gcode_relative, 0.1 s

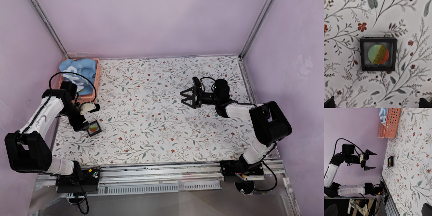R 328 -123 182, 18 98 -12, 15 -15 -98, 94. L 251 377 119, 3 -8 -100, -89 -46 1, 93. Camera -180 9 995, 49 -3 -87, -5 -100 0

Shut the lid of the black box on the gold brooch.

M2
